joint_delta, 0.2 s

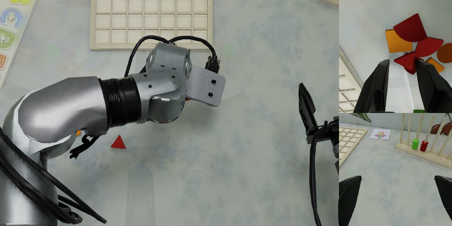R joints 5 -16 -24 -34 17 34 30, 275 -232 110, 93 19 -32, 20 -98 -1, 82. L joints -92 20 -92 15 -19 60 -55, 285 22 17, 3 5 -100, -98 22 -2, 29. Camera 151 5 686, 13 1 -99, 3 -100 0

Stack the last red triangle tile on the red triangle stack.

L500500500501501499500497
